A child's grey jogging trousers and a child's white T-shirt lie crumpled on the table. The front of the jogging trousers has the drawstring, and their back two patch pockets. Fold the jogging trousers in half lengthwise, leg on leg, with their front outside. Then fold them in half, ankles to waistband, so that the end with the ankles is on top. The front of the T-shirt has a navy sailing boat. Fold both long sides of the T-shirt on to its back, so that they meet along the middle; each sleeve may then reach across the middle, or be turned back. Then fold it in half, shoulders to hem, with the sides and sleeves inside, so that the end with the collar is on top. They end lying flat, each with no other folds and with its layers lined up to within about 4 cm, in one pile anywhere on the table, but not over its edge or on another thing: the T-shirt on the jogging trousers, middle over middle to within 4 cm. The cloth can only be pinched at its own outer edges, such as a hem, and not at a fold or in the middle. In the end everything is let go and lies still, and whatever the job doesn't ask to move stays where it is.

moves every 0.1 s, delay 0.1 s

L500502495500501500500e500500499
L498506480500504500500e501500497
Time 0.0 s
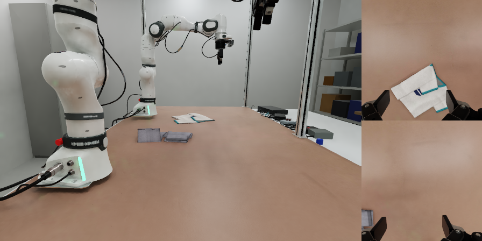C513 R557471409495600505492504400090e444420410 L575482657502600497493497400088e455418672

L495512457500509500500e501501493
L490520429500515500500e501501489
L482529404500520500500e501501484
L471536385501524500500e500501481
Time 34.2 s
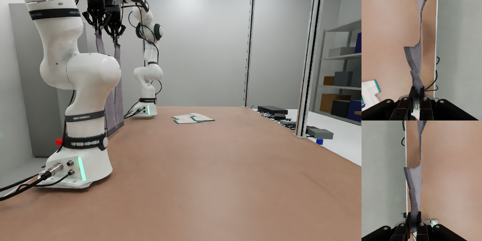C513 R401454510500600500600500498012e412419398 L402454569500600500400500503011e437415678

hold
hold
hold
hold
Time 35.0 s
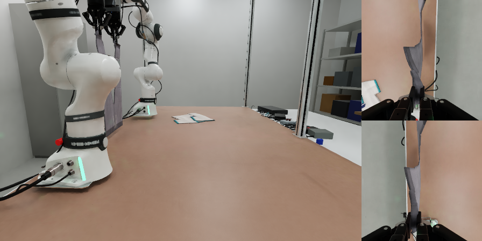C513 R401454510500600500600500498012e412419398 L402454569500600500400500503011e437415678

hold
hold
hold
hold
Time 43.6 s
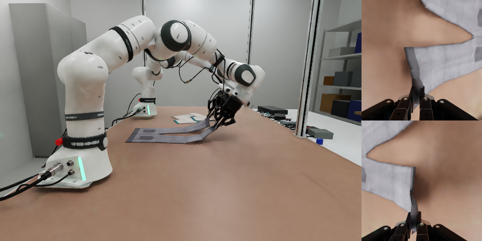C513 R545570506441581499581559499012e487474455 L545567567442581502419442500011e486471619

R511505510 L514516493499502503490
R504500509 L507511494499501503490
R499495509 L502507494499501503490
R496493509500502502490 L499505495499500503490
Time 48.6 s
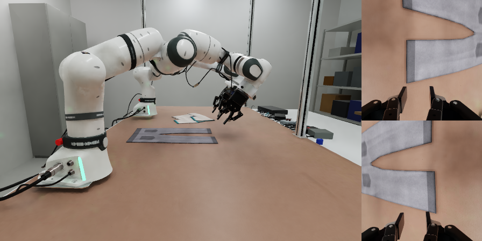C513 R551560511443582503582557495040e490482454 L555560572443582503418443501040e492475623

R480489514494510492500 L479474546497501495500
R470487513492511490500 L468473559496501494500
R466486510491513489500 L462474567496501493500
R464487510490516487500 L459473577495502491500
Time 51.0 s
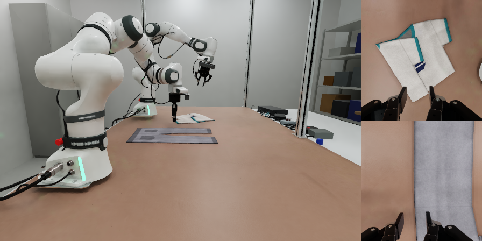C513 R489574577498600500498500400040e433460482 L538521659475597502403475501039e445418690

R507494496 L488503494
R506495496 L490502495
R504496496 L492501497
R502497497 L496499499
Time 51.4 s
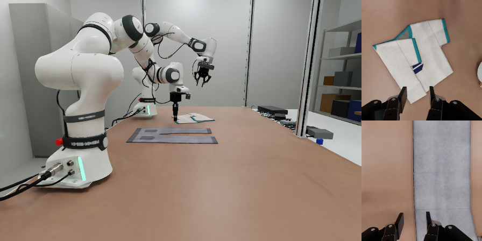C513 R491573577499600500497500400040e433460482 L535522657474597502403474501039e444418692

R500498498 L498499500
R498499498
R499500498
R500500498 L502501499
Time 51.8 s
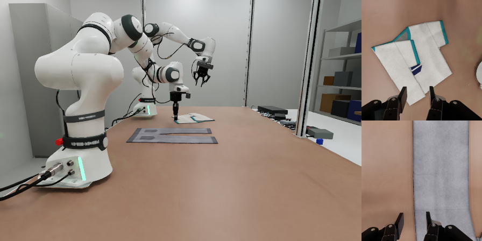C513 R491572577500600500498500400040e433460482 L534521657474597500403474502039e443418694

R501501497 L502502499
R501501497 L503502499
R500501498 L503502500
L503502500
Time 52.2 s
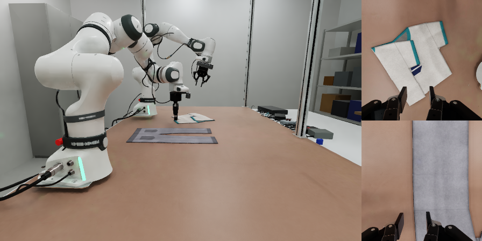C513 R491573577500600499498499400040e433460482 L534521657474597500403474502039e443418694

L503502500
L503502500
L503502500
L502502501
L502501500
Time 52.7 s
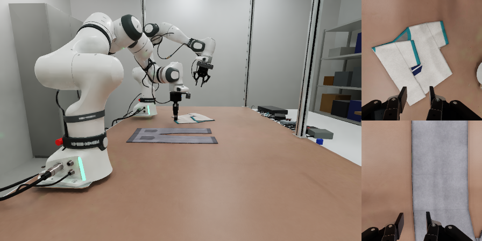C513 R491573576500600499497499400040e433460482 L534521657475597501403475502039e443418694

hold
hold
L501498500
L501498500
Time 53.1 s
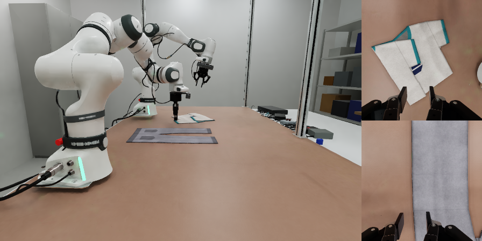C513 R491573576500600499498499400040e433460482 L535522657475597502403475501039e444418693

L501498500
R500502500 L501498500
R500505500 L501498500
R501508500
R501510501
R500512502
R501514504 L498500499
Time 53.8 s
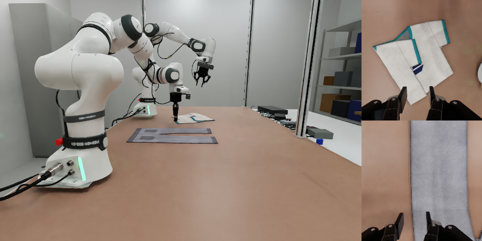C513 R491574576500600499497499400040e433460482 L535521658475597501403475501039e444418693

R501512504 L498500499
R502514505 L498500499
R502514505 L498500499
R502515505
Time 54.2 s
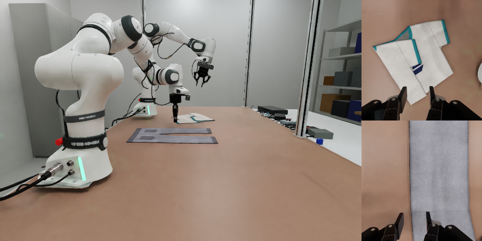C513 R490576575500600499498499400040e432461482 L535521657475597501403475501039e444418693

R503516506
R503517506
R503517507
R503514507
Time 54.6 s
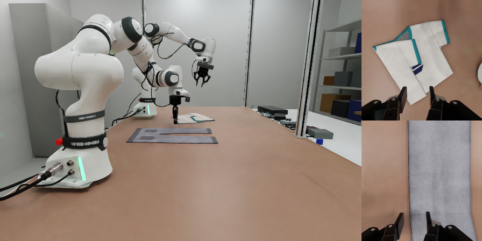C513 R490579575501600498498498400040e432462483 L535521657475597502403475501039e444418693

R503514508
R503514508
R502515508
R502516508
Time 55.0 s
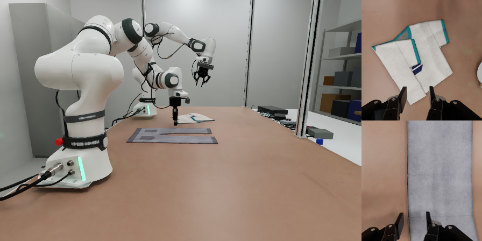C513 R490581575501600498498498400040e432463484 L535521658474597502403474502039e444418693

R502517509
R502517509
R503517509
R503517510
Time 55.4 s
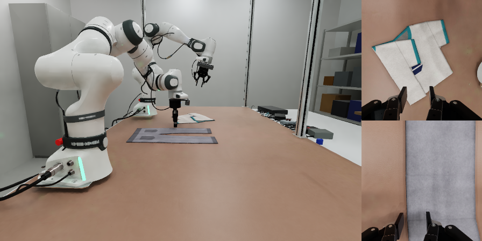C513 R490584575502600497498498400040e433465484 L535521657474597501403474502039e444418693

R502517510
R502517511503500502500
R502517511503500502500
R502517511503500502500
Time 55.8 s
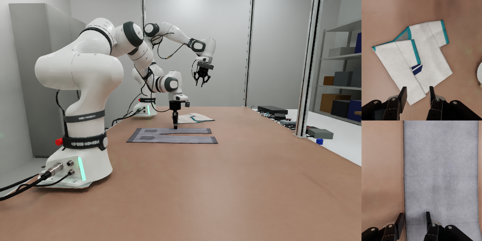C513 R491587574502600498498498400040e433466485 L535521657474597501403474502039e444418693

R501518510502500502500
R501521509502500503500
R500500500500500500500
hold
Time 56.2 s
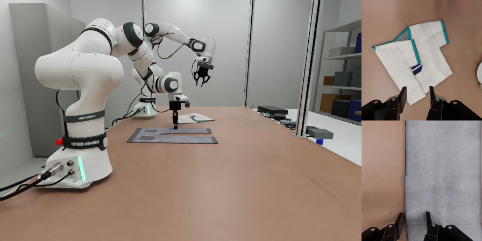C513 R491587575503600498498498400040e433466485 L535521657474597501403474502039e444418693

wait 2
R501501499500500500460
R501501499500500500460
R500501500500500501461
R498503500500500501476
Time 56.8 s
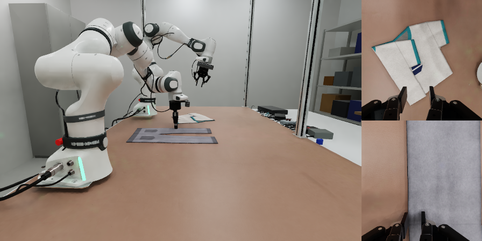C513 R491587575503600498498498400012e432466485 L535521657474597501403474502039e444418693

R498503500500500501488
R499502500500500501488
R499502500500500501488
R500502500
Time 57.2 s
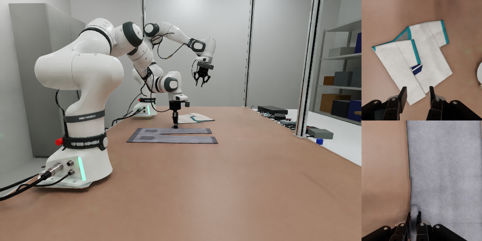C513 R491587575503600498498498400012e432466485 L535521657474597501403474502039e444418693

R500502500
R500502500
R500502500
R500502500
